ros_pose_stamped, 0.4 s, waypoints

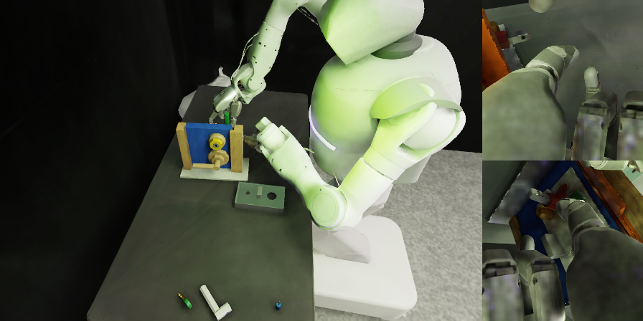R 482 -118 133, 6 34 -94, -99 10 -3, 45, tips -55 -63 201, -52 -116 200, -29 -73 101, -9 -76 96, 11 -84 87. L 408 -131 85, 80 -60 -5, -47 -56 -68, 18, tips -43 82 193, -43 109 193, -23 80 98, -2 81 92, 15 86 84. Camera 364 727 826, 4 -70 -72, -100 -5 0
right_pose: {position: {x: 0.4822, y: -0.1177, z: 0.1327}, orientation: {x: -0.662, y: 0.729, z: 0.106, w: 0.139}}
right_gripper: {position: 0.0450}
right_thumb: {thumb_x: -0.0546, thumb_y: -0.0626, thumb_z: 0.2010}
right_index: {index_x: -0.0515, index_y: -0.1163, index_z: 0.1998}
right_middle: {middle_x: -0.0291, middle_y: -0.0734, middle_z: 0.1008}
right_ring: {ring_x: -0.0089, ring_y: -0.0765, ring_z: 0.0959}
right_little: {little_x: 0.0106, little_y: -0.0845, little_z: 0.0870}
left_pose: {position: {x: 0.4078, y: -0.1306, z: 0.0854}, orientation: {x: -0.554, y: 0.465, z: -0.690, w: 0.035}}
left_gripper: {position: 0.0181}
left_thumb: {thumb_x: -0.0426, thumb_y: 0.0825, thumb_z: 0.1933}
left_index: {index_x: -0.0429, index_y: 0.1090, index_z: 0.1928}
left_middle: {middle_x: -0.0231, middle_y: 0.0799, middle_z: 0.0981}
left_ring: {ring_x: -0.0023, ring_y: 0.0811, ring_z: 0.0924}
left_little: {little_x: 0.0149, little_y: 0.0858, little_z: 0.0840}

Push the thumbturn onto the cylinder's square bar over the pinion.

right_pose: {position: {x: 0.4839, y: -0.2756, z: 0.1102}, orientation: {x: -0.691, y: 0.718, z: 0.012, w: 0.079}}
right_gripper: {position: 0.0473}
right_thumb: {thumb_x: -0.0543, thumb_y: -0.0634, thumb_z: 0.2009}
left_pose: {position: {x: 0.4077, y: -0.1306, z: 0.0854}, orientation: {x: -0.554, y: 0.465, z: -0.689, w: 0.034}}
left_gripper: {position: 0.0197}
left_thumb: {thumb_x: -0.0423, thumb_y: 0.0830, thumb_z: 0.1931}
left_index: {index_x: -0.0428, index_y: 0.1089, index_z: 0.1927}
left_middle: {middle_x: -0.0231, middle_y: 0.0800, middle_z: 0.0980}
